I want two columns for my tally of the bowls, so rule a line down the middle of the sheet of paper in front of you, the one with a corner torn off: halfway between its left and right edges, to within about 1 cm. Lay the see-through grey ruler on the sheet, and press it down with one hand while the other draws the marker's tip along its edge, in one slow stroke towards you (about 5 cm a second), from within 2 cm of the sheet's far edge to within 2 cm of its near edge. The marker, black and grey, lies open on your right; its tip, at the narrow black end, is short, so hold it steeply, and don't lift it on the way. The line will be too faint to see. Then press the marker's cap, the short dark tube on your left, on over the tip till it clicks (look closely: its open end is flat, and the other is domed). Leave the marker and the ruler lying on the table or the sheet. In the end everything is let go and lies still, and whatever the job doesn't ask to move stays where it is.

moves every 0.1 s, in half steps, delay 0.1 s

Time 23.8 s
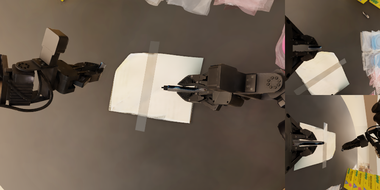C572 R481657274419558510512500599018e565591192 L419660292529591531576497436017e352598218

L552490475505562504490
L557490474504562502490
L557490474504562502490
L560492475503562501490
L560492475503562501490
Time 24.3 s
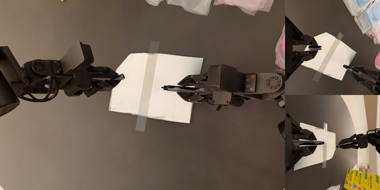C572 R481657274419558510512500599018e565591192 L434659283541590511529499404017e347582229

L568492477503556501490
L580492477503550501490
L577494483503530501490
L565496491503512501490e546516521
L536496497e526516508
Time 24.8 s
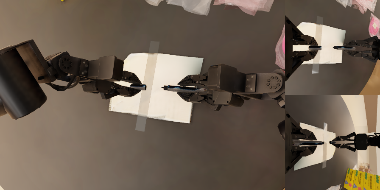C572 R481657274419558510512500599018e565591192 L451658277542591496490500401017e356577238

L517498494
hold
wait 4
R493502500499498498490 L510496501
R483502499 L517494501499502503490
R481502500 L519494500
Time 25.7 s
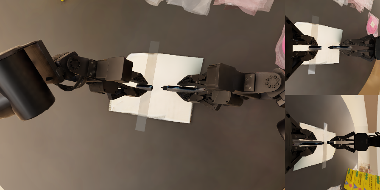C572 R481657274419558509512500599018e564591193 L455658277541591495489500401017e360579239

R482500502 L516496499
R487500501 L511500498
R487500501 L511500498
R487500501 L513500499
R487500501 L513500499
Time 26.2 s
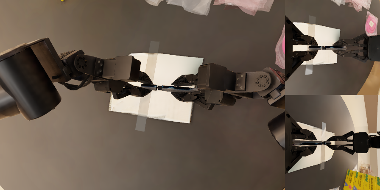C572 R477657274419558509511500599018e563592194 L458657277541591495488500401017e363580241

R487498501 L512500497
R486498500 L512500497
R484498501 L515500498
R479496501 L518498496
R476494499 L522496494
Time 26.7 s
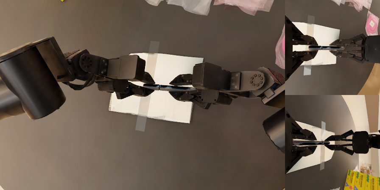C572 R475658275420560509512500599018e562593194 L460658277539592495489499401017e365580242

R471492499 L526494493
R476490499 L524494492
R476488496 L524492492
R484488493 L516490492501504494490
R490488492 L509490492501504494490
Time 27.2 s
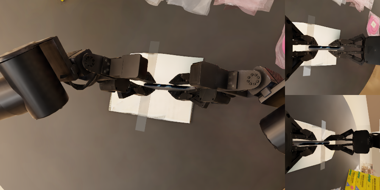C572 R475659275421561510513500599018e562593195 L460659277539592496490499400017e366580242

R497488492 L502492492500504496490
R505490492 L497492495
R504494495 L498496497
hold
hold
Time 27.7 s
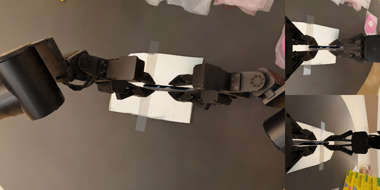C572 R475657274420559509511500599018e563593194 L460658276541591495488500401017e364580242

hold
L498500501500500500533
L498500501500500500533
L498500501500500500528
L500498500500500500512
hold
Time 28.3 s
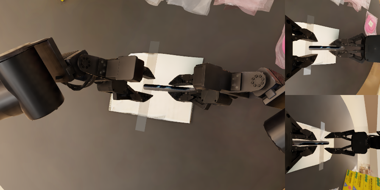C572 R475657274419558509511500599018e563593194 L460658277541591495488500401045e364580242

hold
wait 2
L482482502
L465464505
R521516496500500496490 L431450514
R542530493 L407442517
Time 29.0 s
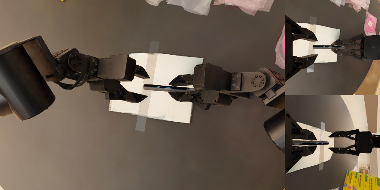C572 R476657274420559509511500599018e563593194 L455653276541591494487499401048e359577240

R542550493 L388446525
R532564494498502497490 L384450525
R511552495 L402462521e437478455
R501534497 L425472516e455488462
R498514501 L466490502
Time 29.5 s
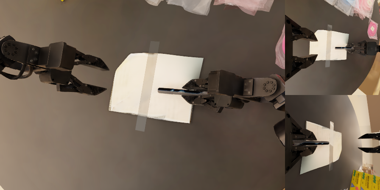C572 R483669273421561509512500599018e562594193 L430641280541591495488500401048e342568232

R498504501 L488500503
hold
hold
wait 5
R500502500500500500526
R500502500500500500526
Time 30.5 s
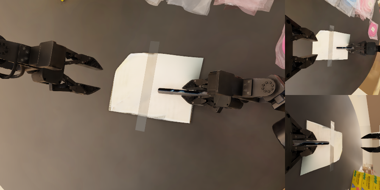C572 R483670273421561509512500599020e561595193 L428640281541591495488500401048e340567230

R500500500500500500522
R500500500500500500509
hold
hold
hold
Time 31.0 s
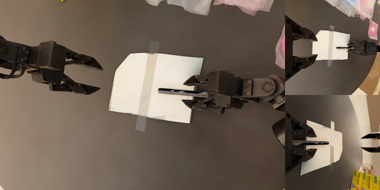C572 R483670273421561509512500599043e561595193 L428640281541591495488500401048e340567230

hold
R504480500
R508460497
R518434498
R524420497
R525430499
R520448497
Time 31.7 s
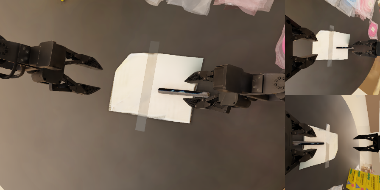C572 R486656273421560509512500599043e567588192 L428640281541591495488500401048e340567230

R510476496
R505494497
R501500497
hold
hold
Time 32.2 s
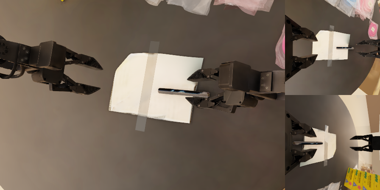C572 R488651272421561509512500599043e569585191 L428640281541591495488500401048e340567230

hold
hold
hold
hold
hold
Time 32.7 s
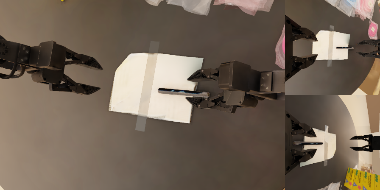C572 R488651272421561509512500599043e569584191 L428640281541591495488500401048e340567230

hold
hold
hold
hold
hold
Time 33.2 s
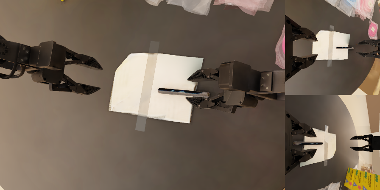C572 R488651272421561509512500599043e569584191 L428640281541591495488500401048e340567230

done
